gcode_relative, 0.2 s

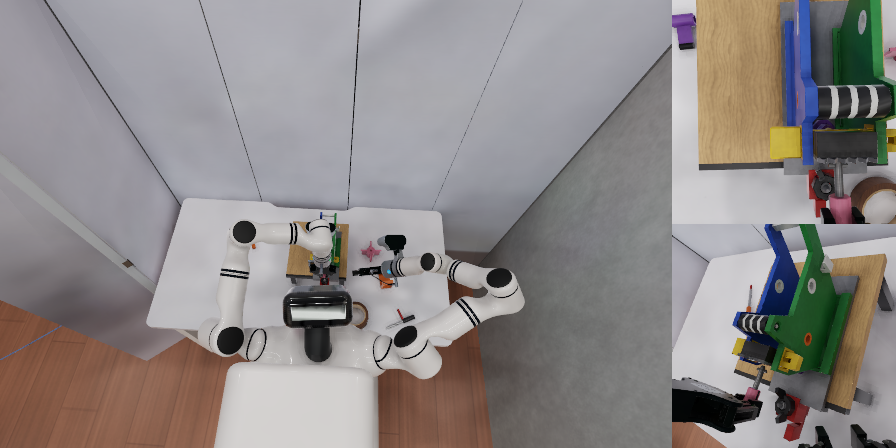R 302 -106 250, 17 63 -75, 34 -76 -56, 22. L 293 17 236, 2 1 -100, 0 -100 0, 15. Camera -178 -48 1465, 48 2 -88, 6 -100 0

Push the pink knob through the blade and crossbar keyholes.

T1 G91 G1 X0.0 Y0.0 Z0.0 A0.0 B0.0 C0.0 S21.5
T2 G91 G1 X2.2 Y-0.3 Z-1.0 A-0.1 B-1.1 C-0.2 S0.0
